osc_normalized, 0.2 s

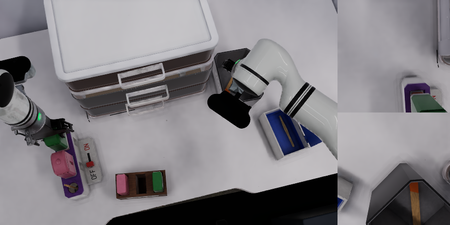R 461 -220 123, 34 -17 -92, 70 71 13, 57. L 390 249 164, 0 0 -100, 7 -100 0, 33. Camera 159 27 978, 27 -6 -96, -21 -98 0

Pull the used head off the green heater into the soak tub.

[0.000, 0.000, 0.000, 0.000, 0.000, 0.000, -0.85, -0.001, -0.001, 0.050, 0.000, 0.000, 0.000, 1.00]
